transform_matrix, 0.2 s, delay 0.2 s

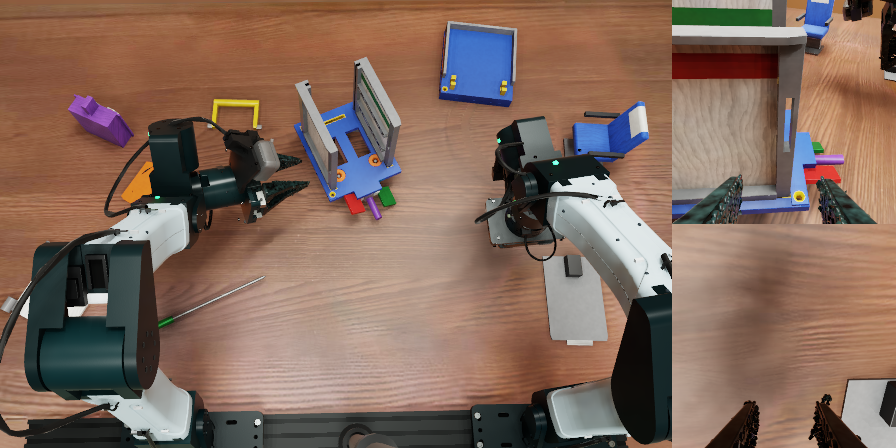R 284 -236 72, 9 -15 -98, 3 -99 15, 23. L 363 93 132, 28 -92 -26, -95 -30 2, 32. Camera 18 46 899, 33 -1 -95, -3 -100 0
right matrix: 0.995 0.028 0.094 0.284 0.042 -0.988 -0.146 -0.236 0.089 0.149 -0.985 0.072; gripper: 0.023
left matrix: 0.099 -0.955 0.281 0.363 -0.242 -0.297 -0.924 0.093 0.965 0.024 -0.261 0.132; gripper: 0.032

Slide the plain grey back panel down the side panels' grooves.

right matrix: 0.980 0.019 -0.196 0.295 0.002 -0.996 -0.089 -0.293 -0.197 0.087 -0.977 0.078; gripper: 0.028
left matrix: 0.099 -0.955 0.280 0.363 -0.241 -0.296 -0.924 0.093 0.965 0.024 -0.260 0.132; gripper: 0.033
